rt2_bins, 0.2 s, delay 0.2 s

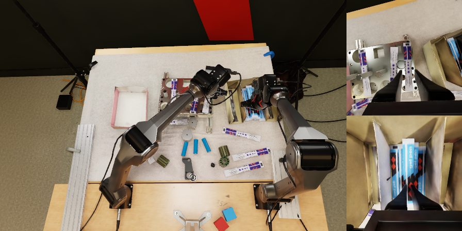R 369 -287 45, 23 1 -97, 4 -100 0, 8. L 403 -80 131, 39 -6 -92, -19 -98 -2, 28. Camera -38 -1 955, 38 8 -92, 0 -100 -8

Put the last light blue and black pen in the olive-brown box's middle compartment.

0 128 128 128 128 128 128 195 132 127 116 128 125 128 182
